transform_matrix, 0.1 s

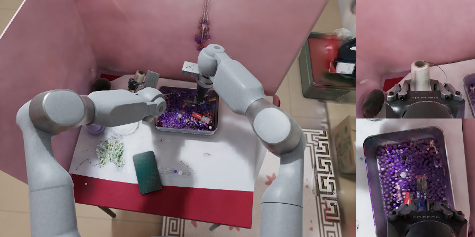R 643 -52 56, 0 9 -100, 99 -16 -1, 21. L 707 196 87, 68 28 -68, -2 -92 -40, 41. Camera 60 2 1151, 42 1 -91, 8 -100 2
right matrix: 0.159 0.987 0.005 0.643 0.984 -0.158 0.087 -0.052 0.087 -0.009 -0.996 0.056; gripper: 0.021
left matrix: 0.735 -0.017 0.678 0.707 -0.280 -0.918 0.281 0.196 0.617 -0.397 -0.679 0.087; gripper: 0.041

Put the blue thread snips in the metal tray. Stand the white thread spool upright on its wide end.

right matrix: 0.164 0.986 0.010 0.643 0.982 -0.164 0.091 -0.054 0.092 -0.005 -0.996 0.048; gripper: 0.009
left matrix: 0.677 0.116 0.726 0.702 -0.165 -0.938 0.304 0.187 0.717 -0.326 -0.616 0.086; gripper: 0.037
